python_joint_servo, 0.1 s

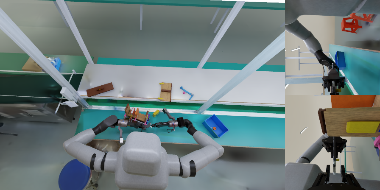R joints 40 59 -78 -85 103 52 66, 284 -83 198, -19 98 12, -5 11 -99, 24. L joints -30 59 63 -109 48 -46 14, 265 -1 209, -8 -99 -10, -5 10 -99, 6. Camera 12 8 1196, 49 1 -87, 6 -100 2
right.servo_j([0.701, 1.030, -1.369, -1.490, 1.795, 0.912, 1.156])
right.gripper.move(0.024)
left.servo_j([-0.519, 1.025, 1.101, -1.896, 0.836, -0.807, 0.245])
left.gripper.move(0.006)

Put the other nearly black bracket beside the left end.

right.servo_j([0.707, 1.035, -1.374, -1.482, 1.789, 0.915, 1.166])
right.gripper.move(0.025)
left.gripper.move(0.000)
